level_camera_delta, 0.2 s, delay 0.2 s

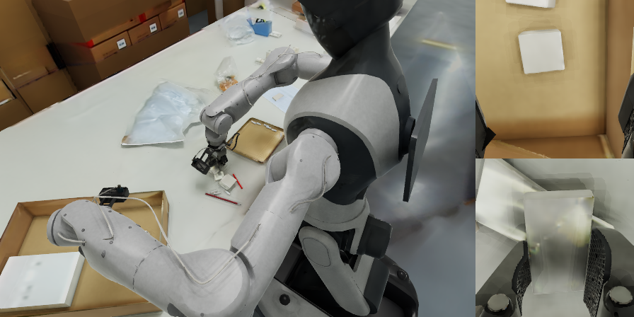R -87 849 723, -3 100 -4, -76 0 66, 34. L -310 708 343, -2 93 37, 100 0 6, 80. Camera 874, 0 74 67, 100 0 0

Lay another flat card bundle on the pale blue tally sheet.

R498448500500500501466 L500500500500500500501
